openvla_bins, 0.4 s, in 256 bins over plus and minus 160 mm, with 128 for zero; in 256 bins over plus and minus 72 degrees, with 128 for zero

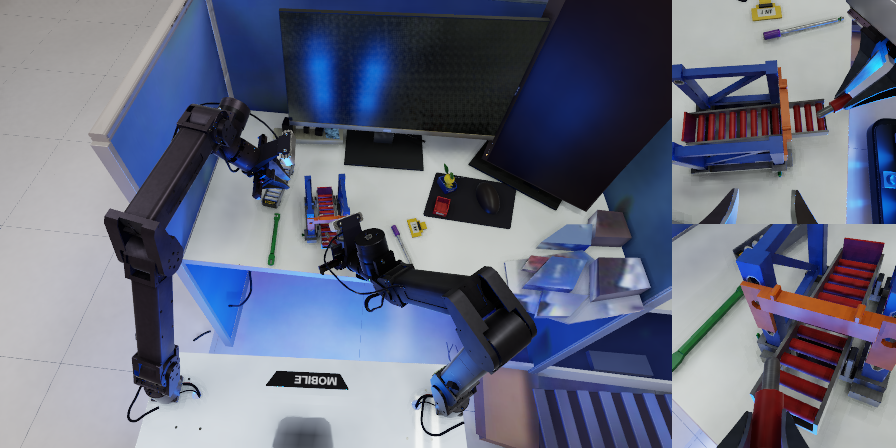R -2 51 977, -53 -29 80, 84 -34 43, 13. L -115 -98 908, 67 38 64, 1 85 -53, 24. Camera 946, 3 -56 -83

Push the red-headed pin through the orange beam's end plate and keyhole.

85 128 140 124 140 160 0 128 128 128 128 128 128 70
